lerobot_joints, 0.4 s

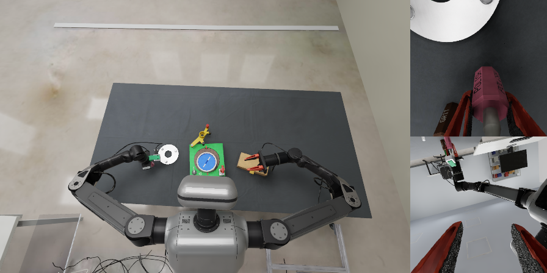R joints 24 107 -60 77 -52 94, 300 -199 299, -20 97 -12, -96 -17 23, 49. L joints -20 117 -58 20 78 17, 344 371 68, 1 0 -100, -97 -23 -1, 30. Camera 78 5 1225, 37 1 -93, 3 -100 0
{"right_j1.pos": 23.8, "right_j2.pos": 107.0, "right_j3.pos": -59.9, "right_j4.pos": 76.8, "right_j5.pos": -52.2, "right_j6.pos": 94.5, "right_grip.pos": 51, "left_j1.pos": -20.1, "left_j2.pos": 116.8, "left_j3.pos": -58.0, "left_j4.pos": 19.7, "left_j5.pos": 78.0, "left_j6.pos": 16.8, "left_grip.pos": 31}

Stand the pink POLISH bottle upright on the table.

{"right_j1.pos": 23.8, "right_j2.pos": 107.0, "right_j3.pos": -59.9, "right_j4.pos": 76.8, "right_j5.pos": -52.2, "right_j6.pos": 94.5, "right_grip.pos": 52, "left_j1.pos": -18.2, "left_j2.pos": 116.8, "left_j3.pos": -58.9, "left_j4.pos": 21.4, "left_j5.pos": 76.8, "left_j6.pos": 16.3, "left_grip.pos": 20}
